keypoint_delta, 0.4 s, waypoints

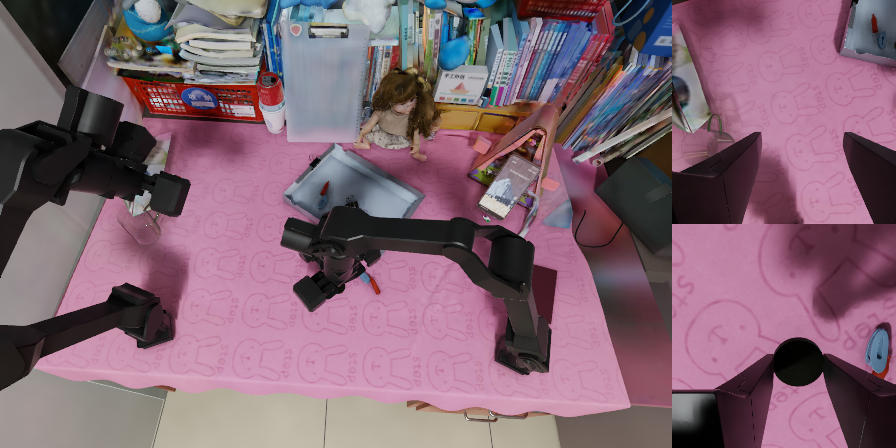R 19 770 293, 0 100 0, 77 0 64, 28. L -300 547 389, 19 86 47, 93 0 -37, 51. Camera 830, 2 87 50, 100 -2 0

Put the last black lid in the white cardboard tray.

R530497584491498551498495519 L500500500504500498496500502
